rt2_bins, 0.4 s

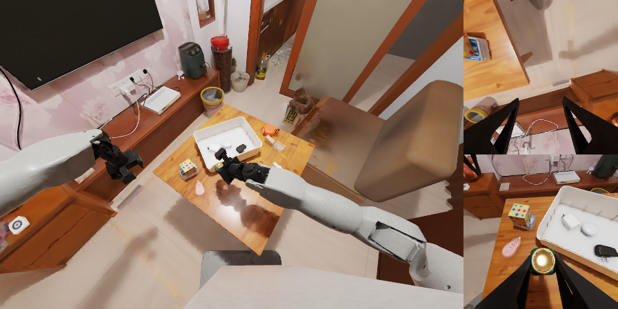R 490 110 133, 48 61 -63, 78 -62 0, 39. L 472 493 140, 1 0 -100, -62 78 -1, 76. Base. Head 0 57. Camera 160 62 753, 54 0 -84, -1 -100 0

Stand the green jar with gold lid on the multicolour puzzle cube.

0 151 205 130 127 126 137 255 128 128 128 128 128 128 36 128 128 128 128 128
